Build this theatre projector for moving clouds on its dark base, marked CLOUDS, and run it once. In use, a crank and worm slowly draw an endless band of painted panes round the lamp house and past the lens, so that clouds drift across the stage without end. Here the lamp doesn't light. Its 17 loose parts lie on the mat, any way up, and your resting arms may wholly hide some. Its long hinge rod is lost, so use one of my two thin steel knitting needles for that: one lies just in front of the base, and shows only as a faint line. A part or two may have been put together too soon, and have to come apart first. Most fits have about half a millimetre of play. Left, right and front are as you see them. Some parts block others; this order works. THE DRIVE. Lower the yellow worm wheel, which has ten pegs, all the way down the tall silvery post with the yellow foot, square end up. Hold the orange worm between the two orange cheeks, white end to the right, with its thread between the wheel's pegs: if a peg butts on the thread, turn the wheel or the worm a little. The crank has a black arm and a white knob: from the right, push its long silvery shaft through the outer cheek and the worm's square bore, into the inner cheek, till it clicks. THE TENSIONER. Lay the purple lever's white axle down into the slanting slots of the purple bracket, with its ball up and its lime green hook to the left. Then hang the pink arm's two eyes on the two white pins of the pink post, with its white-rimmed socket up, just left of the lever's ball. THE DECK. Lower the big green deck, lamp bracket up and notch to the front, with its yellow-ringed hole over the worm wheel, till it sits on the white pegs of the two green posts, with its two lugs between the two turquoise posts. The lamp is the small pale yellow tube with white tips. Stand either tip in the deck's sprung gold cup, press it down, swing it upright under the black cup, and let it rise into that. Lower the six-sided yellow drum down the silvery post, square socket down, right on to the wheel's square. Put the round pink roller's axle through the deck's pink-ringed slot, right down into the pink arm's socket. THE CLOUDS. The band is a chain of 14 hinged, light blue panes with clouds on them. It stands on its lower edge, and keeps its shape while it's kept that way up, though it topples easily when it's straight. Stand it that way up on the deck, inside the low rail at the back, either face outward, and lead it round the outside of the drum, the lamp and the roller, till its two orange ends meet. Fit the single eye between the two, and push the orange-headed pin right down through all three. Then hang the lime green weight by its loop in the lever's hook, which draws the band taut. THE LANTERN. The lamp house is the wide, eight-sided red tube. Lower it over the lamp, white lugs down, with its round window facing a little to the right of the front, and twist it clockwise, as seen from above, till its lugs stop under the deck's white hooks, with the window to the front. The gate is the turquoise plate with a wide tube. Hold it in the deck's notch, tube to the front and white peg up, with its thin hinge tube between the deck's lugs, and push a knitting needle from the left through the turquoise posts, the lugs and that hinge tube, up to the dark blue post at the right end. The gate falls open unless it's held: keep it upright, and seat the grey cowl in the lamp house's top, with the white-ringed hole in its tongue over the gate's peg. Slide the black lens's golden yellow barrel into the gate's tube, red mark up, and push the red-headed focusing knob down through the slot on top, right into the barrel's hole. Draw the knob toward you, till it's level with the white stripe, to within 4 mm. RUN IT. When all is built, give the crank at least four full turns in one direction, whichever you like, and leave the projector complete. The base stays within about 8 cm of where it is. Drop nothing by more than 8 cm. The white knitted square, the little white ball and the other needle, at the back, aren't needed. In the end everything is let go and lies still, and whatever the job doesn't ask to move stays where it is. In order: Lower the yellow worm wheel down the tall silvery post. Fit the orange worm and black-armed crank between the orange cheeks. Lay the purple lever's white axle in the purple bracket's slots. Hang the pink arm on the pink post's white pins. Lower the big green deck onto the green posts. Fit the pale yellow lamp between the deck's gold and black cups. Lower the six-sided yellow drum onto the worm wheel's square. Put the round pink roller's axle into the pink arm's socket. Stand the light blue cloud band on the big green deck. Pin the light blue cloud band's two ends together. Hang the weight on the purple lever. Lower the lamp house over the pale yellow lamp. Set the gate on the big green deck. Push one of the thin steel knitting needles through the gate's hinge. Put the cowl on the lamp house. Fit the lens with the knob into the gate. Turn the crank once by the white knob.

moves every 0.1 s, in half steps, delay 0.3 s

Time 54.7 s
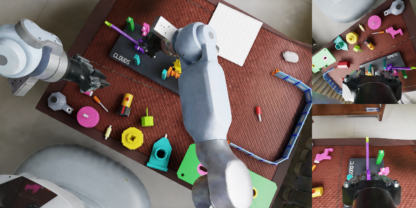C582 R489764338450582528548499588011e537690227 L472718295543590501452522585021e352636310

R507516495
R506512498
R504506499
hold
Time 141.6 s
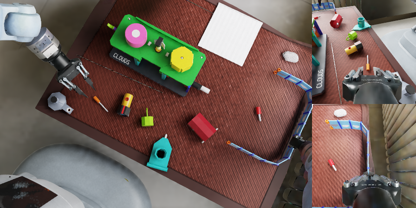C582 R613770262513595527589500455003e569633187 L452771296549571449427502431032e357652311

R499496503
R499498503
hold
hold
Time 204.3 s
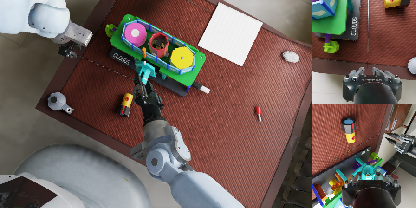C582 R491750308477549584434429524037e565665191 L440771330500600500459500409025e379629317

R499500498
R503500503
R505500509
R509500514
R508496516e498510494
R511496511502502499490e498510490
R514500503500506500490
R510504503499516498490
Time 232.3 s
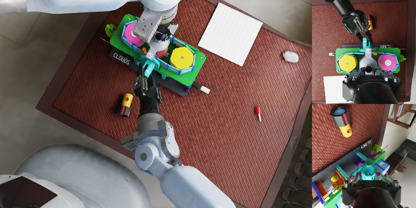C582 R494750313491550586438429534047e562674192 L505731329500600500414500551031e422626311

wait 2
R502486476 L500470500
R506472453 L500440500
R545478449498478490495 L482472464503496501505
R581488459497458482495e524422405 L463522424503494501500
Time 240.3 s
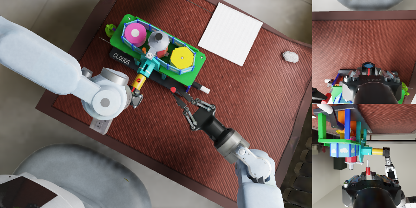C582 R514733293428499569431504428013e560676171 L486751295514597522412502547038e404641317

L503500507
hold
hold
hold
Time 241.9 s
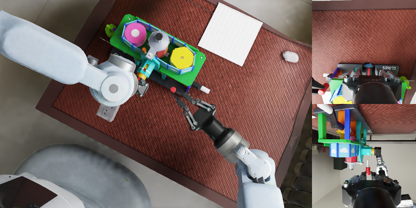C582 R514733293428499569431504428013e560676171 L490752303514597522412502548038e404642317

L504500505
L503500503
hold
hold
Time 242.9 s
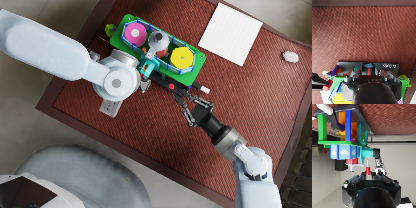C582 R504734303429499570430504429013e558681175 L491751304513597522412502547051e401641317

R474492522 L422458542492504478500
R500502506 L388474559491502476500
L390480550488506474500
Re488516492 L385484552488504474500e299512437
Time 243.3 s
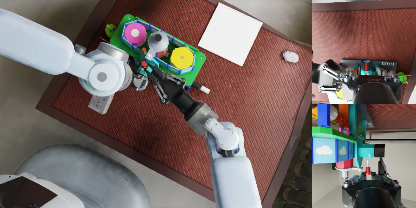C582 R494733312428499569431505428013e554688181 L481741310525595518414514548053e381638316

Re486520490 L386482556488504474500e315518418
L387484553486504473500
L390482560488502473500
L406490557490500478500
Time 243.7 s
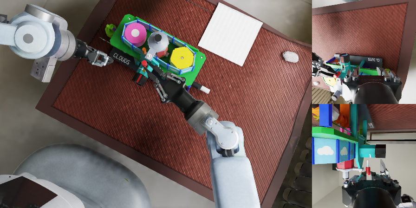C582 R493733312428498569431504428013e553690180 L459737321545589507422535551053e345638305

Re486518490 L423494546492498484500
Re486518490 L458498524495498493500
L483504511
hold
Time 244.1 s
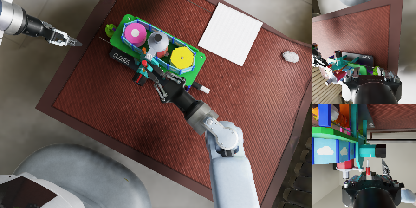C582 R493733312428499569431505428013e552691180 L443734329557582500429550550053e327639292

hold
hold
R501502497499502498490
R501508497
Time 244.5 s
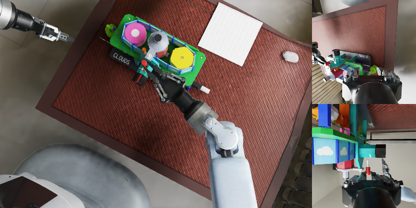C582 R494733312428498569431505428013e551692179 L441734331557582500429550549053e325639290

R499510498
R500508500e483520496
R500510500e481522494
R503512503
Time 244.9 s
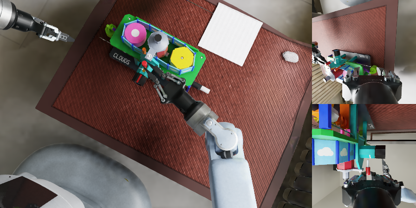C582 R494734312429499570430505429013e550693178 L441734331557582500429550549053e325639290

R503510501
R503510501
R502512499
R500510500e486516497
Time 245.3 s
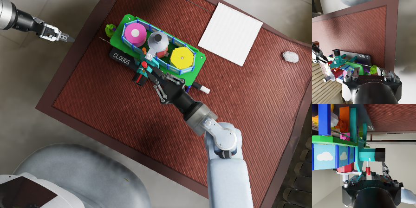C582 R494736312429499570430505429013e548696178 L441734331557582500429550549053e325639290

R500506500e488514496
hold
hold
hold
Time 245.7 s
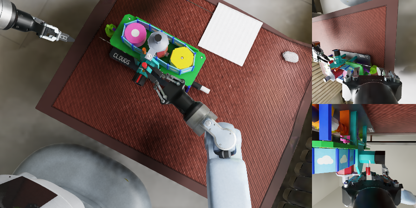C582 R494737312429499570430505429013e546697178 L441734331557582500429550549053e325639290

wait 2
R500500500501498502490
R502506499
R503512503
R501506502e485516499
R500506500e482518498
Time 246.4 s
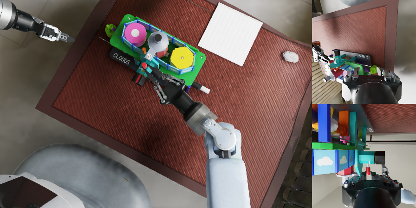C582 R494738312428499570431504428013e545698178 L441734331557582500429550549053e325639290

R502510499
R502510499
R500506500
R500506500
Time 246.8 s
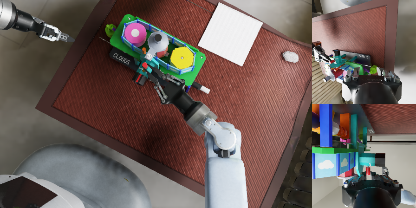C582 R494740312428498570430505428013e543700178 L441734331557582500429550549053e325639290

R500504500e487514499
R500504500e486512497
R499504498
R499504498
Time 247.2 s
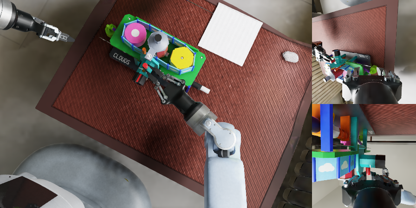C582 R494740312428498569431505428013e542701179 L441734331557582500429550549053e325639290

R499504498
R499504498
R499504498
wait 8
R498502494
R494500489
R493500488
R494500489
R497500493e488510492
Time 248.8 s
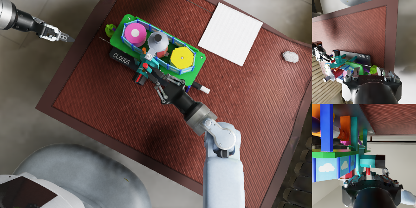C582 R494740312428498570430504428013e541703178 L441734331557582500429550549053e325639290

R498500494e487510494
hold
hold
hold
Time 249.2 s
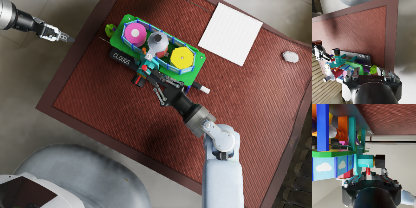C582 R493740311428498570430504428013e540703176 L441734331557582500429550549053e325639290

R496500495
R496498495
hold
hold
hold
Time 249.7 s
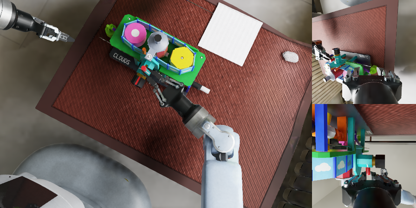C582 R493740310428498569431504428013e540703176 L441734331557582500429550549053e325639290

hold
R500498500500500500516
R500500500500500500516
R501498502501500502513
R501496502
R501496504
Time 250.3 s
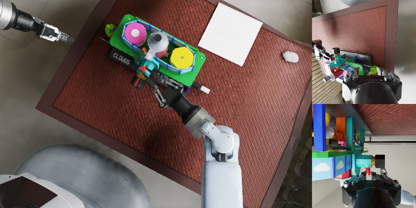C582 R492741310428499569431504428025e540703175 L441734331557582500429550549053e325639290

R501496502
R501496502
R522488483
R540478464
R576496457489496489500
R595516458478490482500
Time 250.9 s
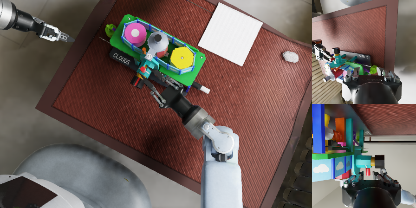C582 R493739309428498569431504428027e541702174 L441734331557582500429550549053e325639290

R617522469474488478500
R622530471469486475500
R621538476463484471505
R625542479462484467505
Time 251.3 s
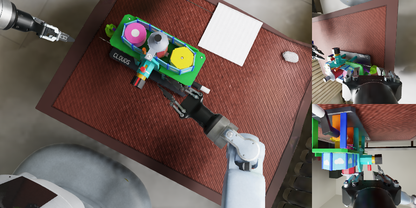C582 R514743298423518561438500422027e550692174 L441734331557582500429550549053e325639290

R615546489456484463506
R606552497450482459500
R574546515452480456500e519440625
R554546525452482456500e505436637
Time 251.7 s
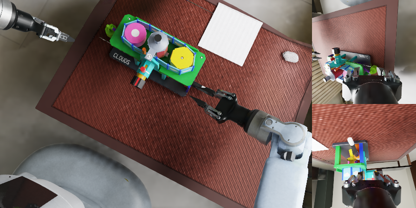C582 R538753293426554539448488416033e557682189 L441734331557582500429550549053e325639290

R523552532449480455500
R501554542449482455500
R494530530470490473500
R508510510489498489500
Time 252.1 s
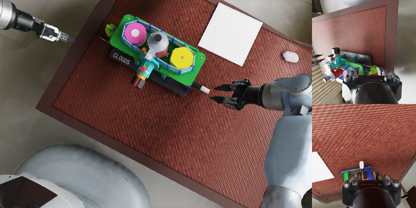C582 R546764298445584502454472416034e556673213 L441734331557582500429550549053e325639290

R521508492496504495500e503482507
R503504497e504486505
R503500497
hold
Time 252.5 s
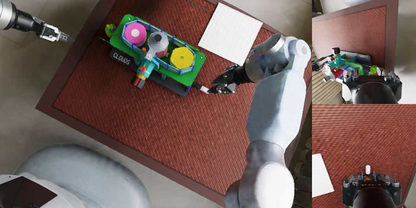C582 R546767301452588494454469417034e551670227 L441734331557582500429550549053e325639290

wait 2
R495512498
R489522498
R485528493
R487520494e498490511
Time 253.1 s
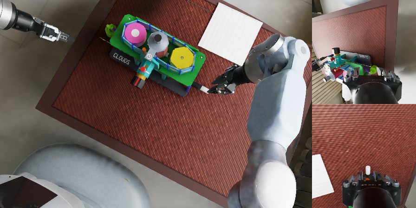C582 R546767301453588494453470417034e552669227 L441734331557582500429550549053e325639290

R490514497e500482513
R500512496
R495514498
R493512498
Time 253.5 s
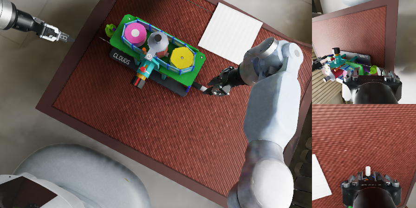C582 R543772300453588494453469417034e551669228 L441734331557582500429550549053e325639290

R492512496e497486514
R492512496e497482516
R504508494499498496466
R499502498500498500466
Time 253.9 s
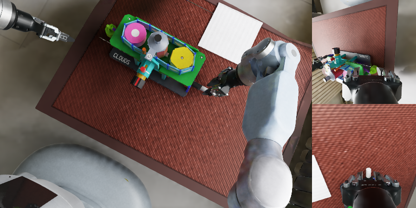C582 R541774300452587494453469417034e551668228 L441734331557582500429550549053e325639290

R498500501500498500478
R498500501500500500486
R498500501500500500486
R498500501500500500486
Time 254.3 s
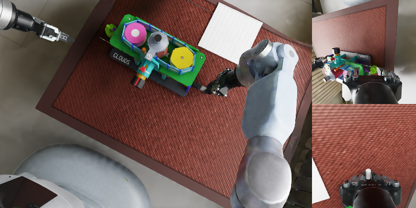C582 R542775299453588493454469417015e552666229 L441734331557582500429550549053e325639290

hold
R497500503
R497500503
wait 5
R487502483
R477502466
R472488459
R474474465e530464467
R481462479e525456480
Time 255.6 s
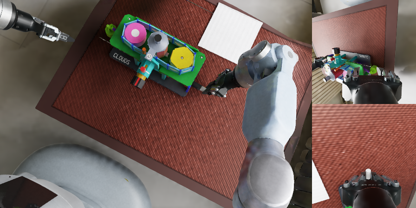C582 R541775297454589494453470417015e554664226 L441734331557582500429550549053e325639290

R487454488
R497450503
R503450514
R511458528
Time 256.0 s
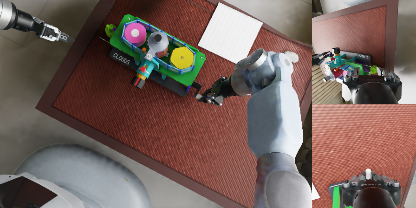C582 R538769292454589493453469417015e559658221 L441734331557582500429550549053e325639290

R516466537
R520482542e478490544
R523494545e471496554
R521512539
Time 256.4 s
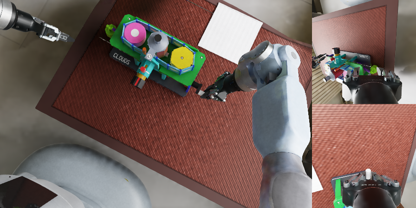C582 R539761295454588492454468417015e558655223 L441734331557582500429550549053e325639290

R517524534
R511534524
R508542514
R497544499
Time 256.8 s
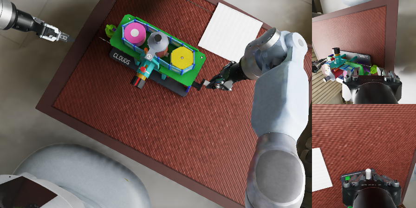C582 R544763303454588493454469417015e553656231 L441734331557582500429550549053e325639290

R491542488
R483534478e507502491
R478528470e516492481
R476514464
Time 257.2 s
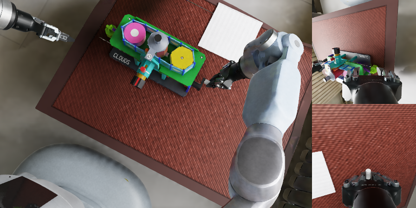C582 R544773302454588493453469417015e550661234 L441734331557582500429550549053e325639290

R472504459
R470488460
R471474464
R480460475
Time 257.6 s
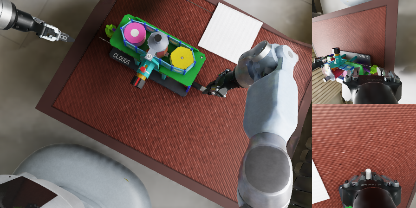C582 R540775296454589494452470417015e554658228 L441734331557582500429550549053e325639290

R485452489
R495450504
R502450516
R511460528e491474522
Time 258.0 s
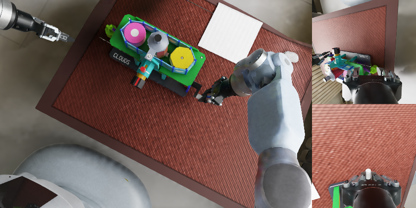C582 R538768292454589493453469417015e558653224 L441734331557582500429550549053e325639290

R516466537e485480533
R520482542
R521494545
R519512540
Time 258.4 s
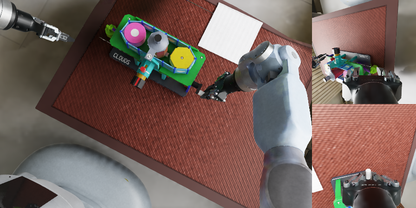C582 R540762295454588492454468417015e558650226 L441734331557582500429550549053e325639290

R518524536
R511534524
R506542515
R498544501
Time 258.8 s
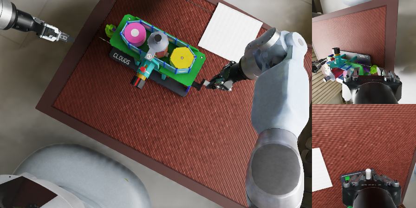C582 R544764303454589493454469417015e552654234 L441734331557582500429550549053e325639290

R492544490
R483534478e505502492
R478528470e517490483
R474514465
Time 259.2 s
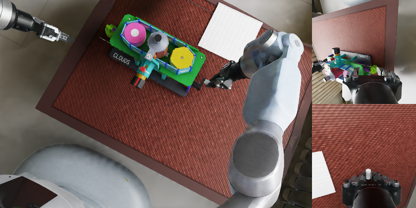C582 R544773302454588493454469417015e549658236 L441734331557582500429550549053e325639290

R470504460
R476500471
R480486475
R479474474
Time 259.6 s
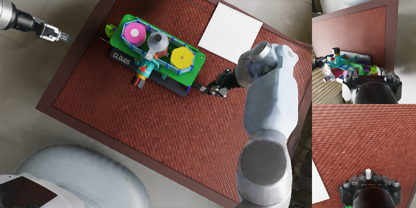C582 R540775297454589494453470417015e553655231 L441734331557582500429550549053e325639290

R481462479
R487456488
R492472496
R494488502
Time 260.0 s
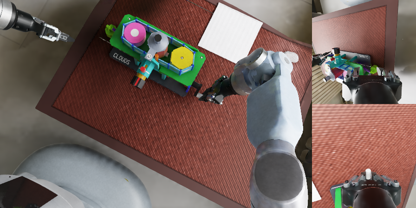C582 R538771292454589493453469417015e557652227 L441734331557582500429550549053e325639290

R495496504
R497496503
R497496503
R497496503
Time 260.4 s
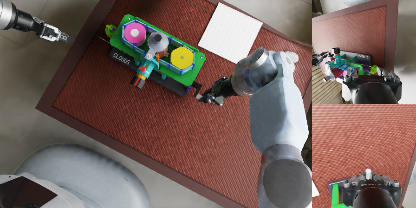C582 R538768291454589493453469417015e558649225 L441734331557582500429550549053e325639290

R497496503
R497496503
R497496503
R497496503
R496496501
R496498501
R497498503
R497498503
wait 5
R499480509
R504462516
R511460528
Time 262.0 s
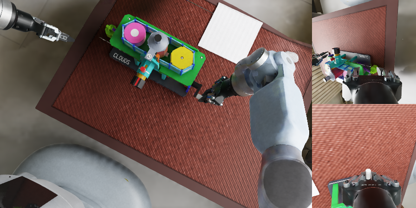C582 R538768291454588493453469417015e558648225 L441734331557582500429550549053e325639290

R516468537
R519486540
R521494544
R519510540
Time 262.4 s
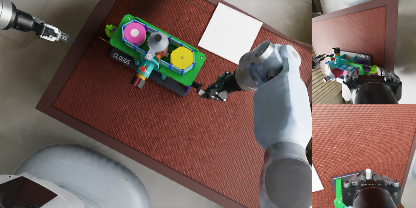C582 R540761295454588492454469417015e557647228 L441734331557582500429550549053e325639290

R520522537
R514536527
R509544518e462538536
R500546504e474530522
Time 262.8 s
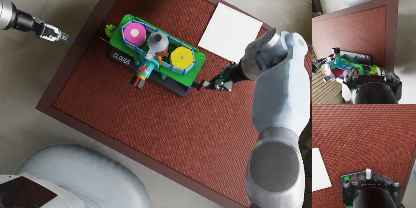C582 R544764303453588492454469417015e551652235 L441734331557582500429550549053e325639290

R495548491
R485542478
R480538469
R473524461
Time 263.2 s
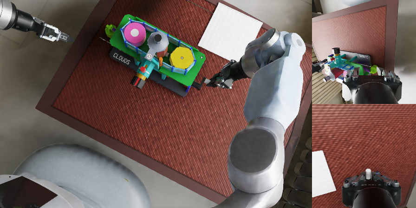C582 R544770304453588494454470417015e549656238 L441734331557582500429550549053e325639290

R470512456
R469494456
R470482460
R478468474
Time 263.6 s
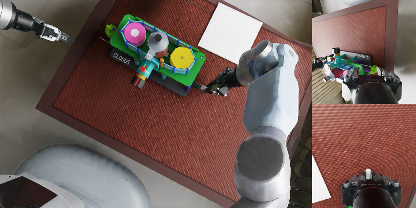C582 R541775298454589495452471417015e552655233 L441734331557582500429550549053e325639290

R483458483
R493454498
R500454511e501466504
R507460525e492476518
